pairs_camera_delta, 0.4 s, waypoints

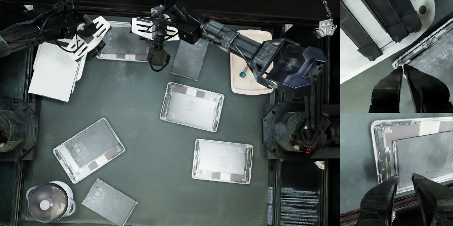R -79 -253 813, -39 2 92, -92 -5 -38, 19. L -240 -205 817, -5 7 100, 68 -73 9, 0. Camera 840, 6 -7 -100

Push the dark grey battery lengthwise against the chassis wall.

R: position x=+0 y=+0 z=+0 rotation rx=-0.2 ry=+0.9 rz=+0.2 grip=-1 | L: position x=+4 y=+6 z=+1 rotation rx=+0.5 ry=+0.5 rz=-2.6
